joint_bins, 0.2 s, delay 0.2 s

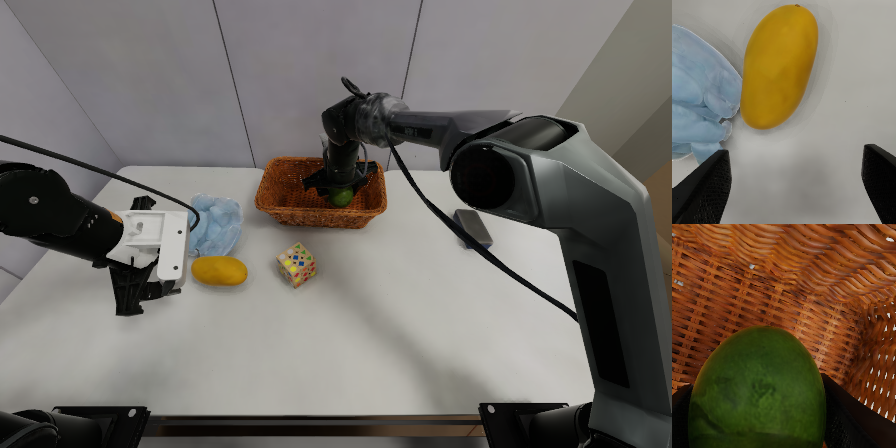R joints 32 136 -112 -12 57 21, 457 -32 68, 28 1 -96, 31 -95 8, 61. L joints -15 68 -33 -4 40 70, 225 241 120, 30 -7 -95, -94 -17 -28, 77. Camera 0 -10 483, 66 -3 -75, -1 -100 2

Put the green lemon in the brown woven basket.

128 128 128 128 128 128 53 130 130 127 124 127 137 195
